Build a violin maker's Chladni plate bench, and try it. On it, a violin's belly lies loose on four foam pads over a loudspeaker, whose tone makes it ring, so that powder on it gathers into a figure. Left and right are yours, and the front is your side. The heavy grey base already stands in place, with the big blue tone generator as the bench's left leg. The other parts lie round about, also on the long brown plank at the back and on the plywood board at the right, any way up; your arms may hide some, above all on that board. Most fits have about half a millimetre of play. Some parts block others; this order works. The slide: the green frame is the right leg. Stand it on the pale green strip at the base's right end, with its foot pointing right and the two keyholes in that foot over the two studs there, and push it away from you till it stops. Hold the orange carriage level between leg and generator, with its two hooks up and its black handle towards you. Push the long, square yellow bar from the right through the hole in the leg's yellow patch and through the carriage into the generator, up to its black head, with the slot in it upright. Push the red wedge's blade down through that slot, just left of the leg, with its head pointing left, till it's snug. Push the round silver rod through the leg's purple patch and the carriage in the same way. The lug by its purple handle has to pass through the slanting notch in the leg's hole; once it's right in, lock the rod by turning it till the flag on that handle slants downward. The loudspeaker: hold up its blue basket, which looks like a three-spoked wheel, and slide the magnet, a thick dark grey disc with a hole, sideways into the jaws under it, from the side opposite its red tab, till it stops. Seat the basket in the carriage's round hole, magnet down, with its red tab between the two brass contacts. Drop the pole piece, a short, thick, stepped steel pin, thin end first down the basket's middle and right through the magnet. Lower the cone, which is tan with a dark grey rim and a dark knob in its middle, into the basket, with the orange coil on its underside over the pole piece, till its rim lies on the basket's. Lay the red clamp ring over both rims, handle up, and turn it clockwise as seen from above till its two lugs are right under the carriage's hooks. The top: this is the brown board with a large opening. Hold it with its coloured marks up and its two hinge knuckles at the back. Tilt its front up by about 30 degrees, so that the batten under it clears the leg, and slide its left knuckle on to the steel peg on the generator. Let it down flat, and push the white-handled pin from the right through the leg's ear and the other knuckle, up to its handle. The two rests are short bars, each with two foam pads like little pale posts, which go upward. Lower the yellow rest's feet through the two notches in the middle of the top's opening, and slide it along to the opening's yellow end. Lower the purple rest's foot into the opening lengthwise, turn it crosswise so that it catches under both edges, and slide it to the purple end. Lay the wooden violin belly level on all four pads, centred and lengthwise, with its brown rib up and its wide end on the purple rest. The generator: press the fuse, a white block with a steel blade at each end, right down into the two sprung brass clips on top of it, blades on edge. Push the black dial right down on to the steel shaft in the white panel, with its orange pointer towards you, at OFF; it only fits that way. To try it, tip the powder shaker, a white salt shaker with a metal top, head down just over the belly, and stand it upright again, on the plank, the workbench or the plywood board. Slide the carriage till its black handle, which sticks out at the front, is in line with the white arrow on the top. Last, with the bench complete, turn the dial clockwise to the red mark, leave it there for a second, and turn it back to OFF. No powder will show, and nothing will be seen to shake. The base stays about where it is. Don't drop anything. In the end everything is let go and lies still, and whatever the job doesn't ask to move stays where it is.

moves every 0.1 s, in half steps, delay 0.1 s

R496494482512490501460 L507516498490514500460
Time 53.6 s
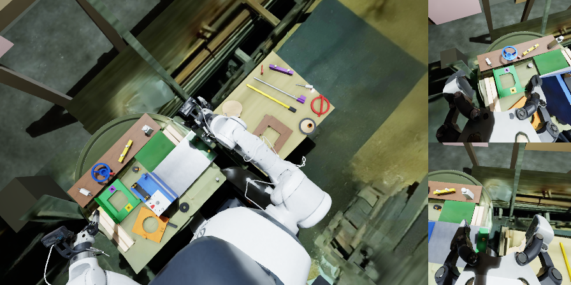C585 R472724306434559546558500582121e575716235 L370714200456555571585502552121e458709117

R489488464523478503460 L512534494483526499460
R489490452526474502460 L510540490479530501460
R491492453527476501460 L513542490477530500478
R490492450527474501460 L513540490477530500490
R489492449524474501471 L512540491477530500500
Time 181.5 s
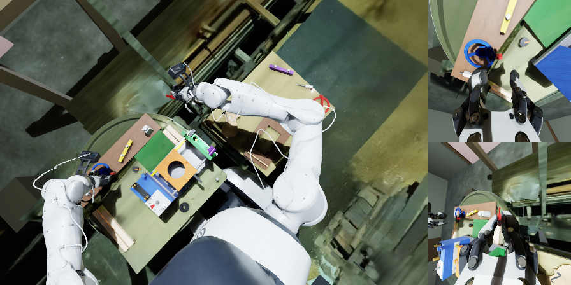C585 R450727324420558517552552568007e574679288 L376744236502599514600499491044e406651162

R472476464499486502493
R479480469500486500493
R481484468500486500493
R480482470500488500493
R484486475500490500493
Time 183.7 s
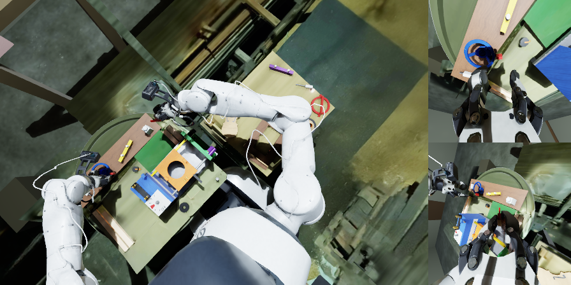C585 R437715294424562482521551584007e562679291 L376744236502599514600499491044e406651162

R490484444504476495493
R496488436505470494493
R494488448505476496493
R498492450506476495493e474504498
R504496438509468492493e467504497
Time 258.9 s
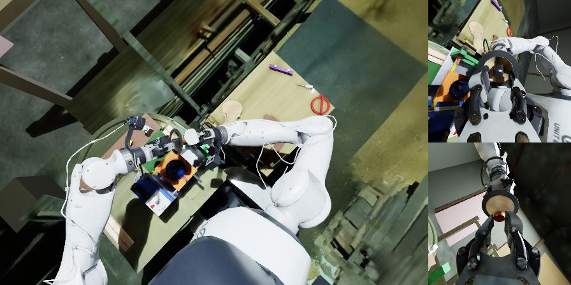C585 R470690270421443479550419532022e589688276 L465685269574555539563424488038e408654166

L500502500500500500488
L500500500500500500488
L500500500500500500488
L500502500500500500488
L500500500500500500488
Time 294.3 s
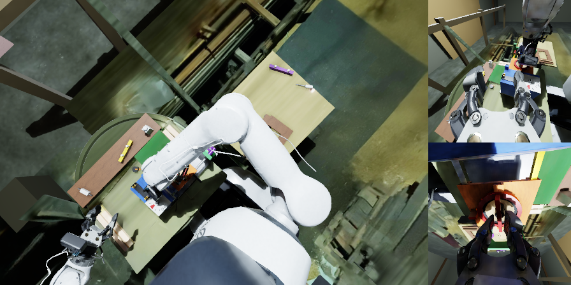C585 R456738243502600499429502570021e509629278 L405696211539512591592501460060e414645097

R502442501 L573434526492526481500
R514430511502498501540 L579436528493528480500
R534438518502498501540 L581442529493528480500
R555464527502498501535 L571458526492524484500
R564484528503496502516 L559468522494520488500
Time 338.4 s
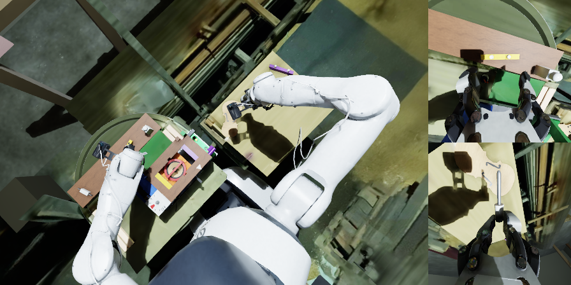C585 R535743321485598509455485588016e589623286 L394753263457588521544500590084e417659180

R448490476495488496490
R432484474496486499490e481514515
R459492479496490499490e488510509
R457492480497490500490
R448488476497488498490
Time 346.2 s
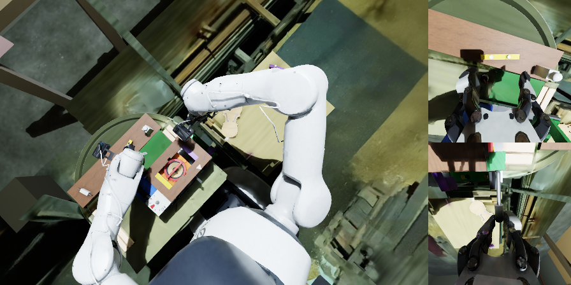C585 R480730299490599492425497566016e546617291 L394753263457588521544500590084e417659180

R493500490
R493500490
R493500490
R493500490
R493498490
R493498490
R493500490
R493500490
R493498490
R498498493
R501498498
R504498501
R506500505
R508500509
R510500510
R504498508
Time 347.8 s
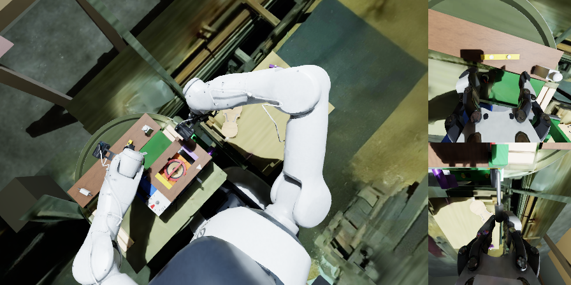C585 R481730299489599491425498566016e547617292 L394753263457588521544500590084e417659180

R499498504
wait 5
R497498498
R494498495499500502490
R492498494
R489498494498498503490
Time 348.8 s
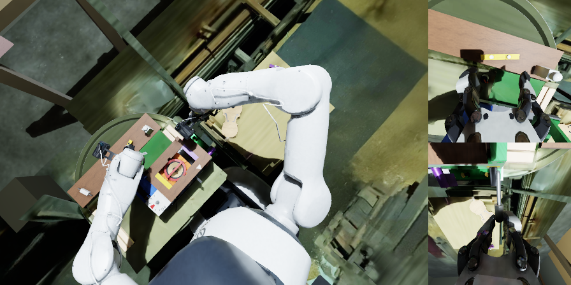C585 R481730300489599490425498566016e548618292 L394753263457588521544500590084e417659180

R492500497
hold
hold
hold
R496502495
R494500491
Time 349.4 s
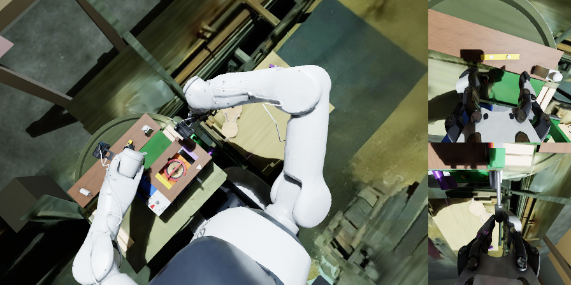C585 R480730299487599489424497565016e547618292 L394753263457588521544500590084e417659180

R491500488
R492502487
R494502491
R499502494
R499502494
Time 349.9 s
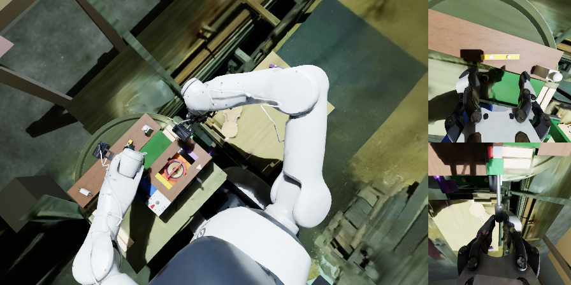C585 R478729298487599490425497566016e546617292 L394753263457588521544500590084e417659180

R501502496
R501502496
R501502496
R501502496
R501502496
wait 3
R498500493
R493500490
R490500487
R488500489500502500490
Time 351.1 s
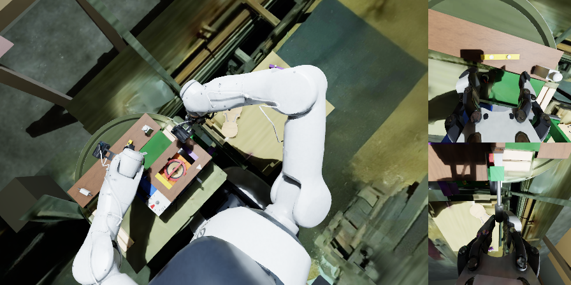C585 R477730296487599490425497566016e545617292 L394753263457588521544500590084e417659180

R488498489
R489498492
R489498492
R487498490
R487498490
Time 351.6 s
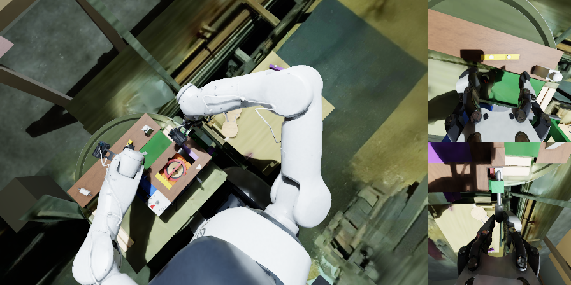C585 R475730293487599489425497566016e543617291 L394753263457588521544500590084e417659180

R487498490
R489498492
R490498490
R490498490
R489498492
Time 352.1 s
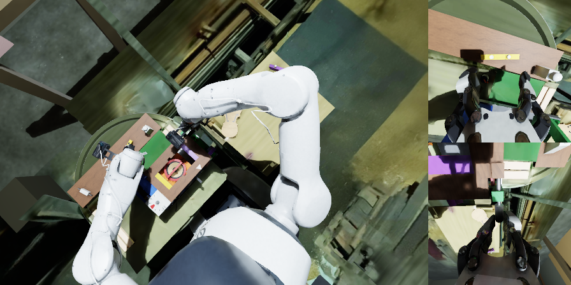C585 R472730291487599490425497566016e540617290 L394753263457588521544500590084e417659180

R489498492
R490496493
R495496496
R496498499
R496498499
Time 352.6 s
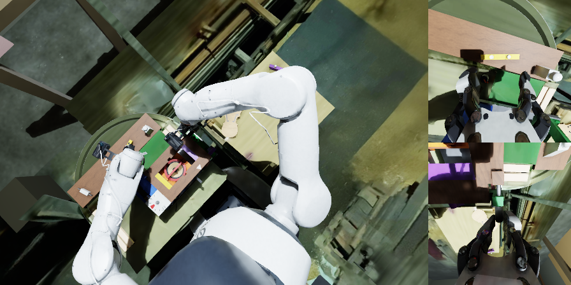C585 R471730289488599490425497566016e539617290 L394753263457588521544500590084e417659180

R496496499
R496496499
R496496499
R497496500
R497498500
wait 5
R497498500500500500514
R497498500500500500514
R499498502500500500511
R502500504
R501500506
R501500506
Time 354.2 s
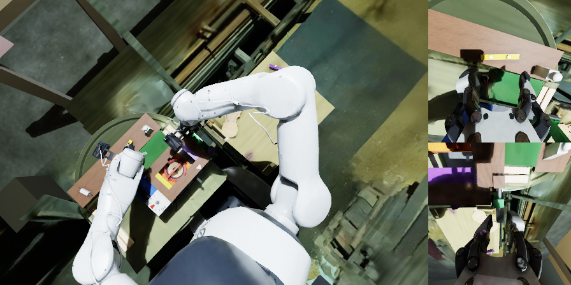C585 R471729289488599489425498566028e539616290 L394753263457588521544500590084e417659180

R501500506
R501500506
R501500506
R505470506
R508440509
R520440520502510501540
R532456527503518502540
R548488536502528504540
R555508540502536504540
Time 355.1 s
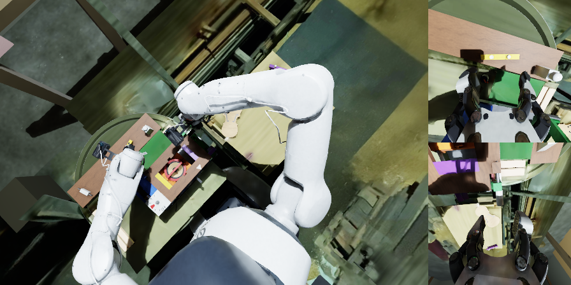C585 R475719293485599491431496573066e548611289 L394753263457588521544500590084e417659180

R564520541502538501529
R562520537500536503514
R559520538502538504500e570522508
R559520538502538504500e568526506
R559520535499538504500
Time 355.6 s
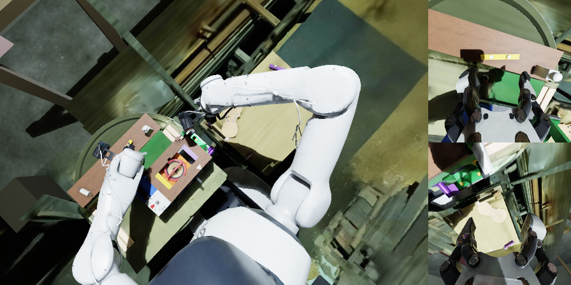C585 R491724305479598500463492593101e565614290 L394753263457588521544500590084e417659180

R561520536500538503500
R561520536500538503500
R559520535500538503500
R559522538500538503500
R558520536502536504500e560536490
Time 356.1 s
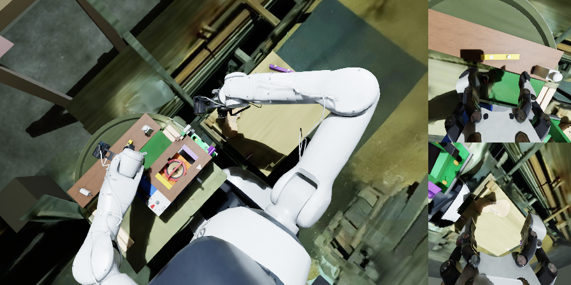C585 R506729315478597509497490599101e579620289 L394753263457588521544500590084e417659180

R559520538502538504500e561540489
R556520535499538504500
R558520536499538504500
R558520539502538504500
R558520539502538504500
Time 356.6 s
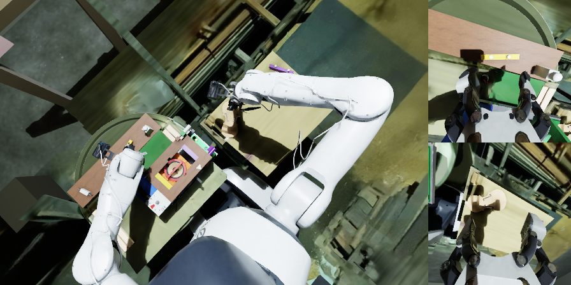C585 R521734325479596518531489594101e591628286 L394753263457588521544500590084e417659180

R557518541502538504500
R557518541502538504500e527520488
R557520541502538504500e524518488
R555520540502538504500
R559520542502538504500
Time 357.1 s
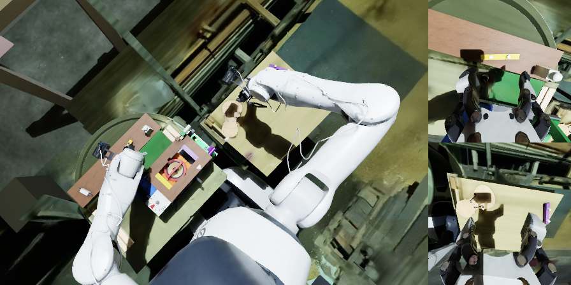C585 R535739335483595527562489578101e597632283 L394753263457588521544500590084e417659180

R558520539502538504500
R561520539502538504500
R558520539502538504500
R560522540500538503500
R558522539502538504500
